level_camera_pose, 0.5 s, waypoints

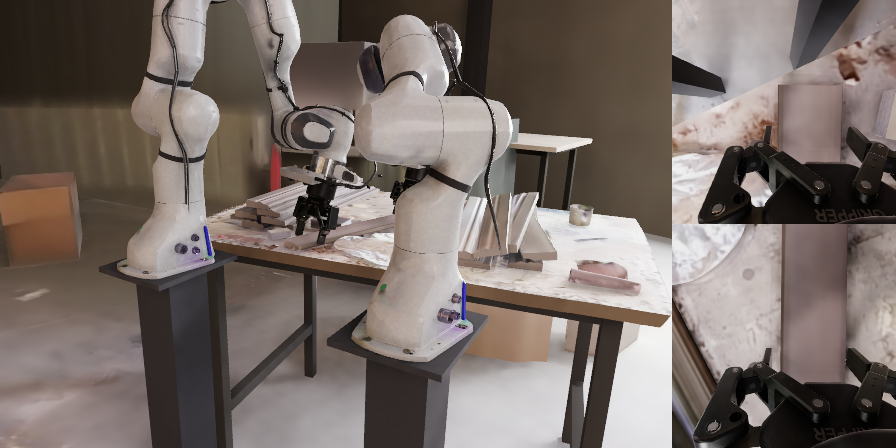R 217 411 1523, -24 95 -21, -65 0 76, 88. L -67 410 1289, -24 95 -19, -64 -1 77, 88. Camera 425, 0 27 96, 100 -1 0
R554603631476595479435500576088 L483602572476595481436499577088

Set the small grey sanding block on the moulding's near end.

R554598631476595480436500577088 L483597573477595481436500577088
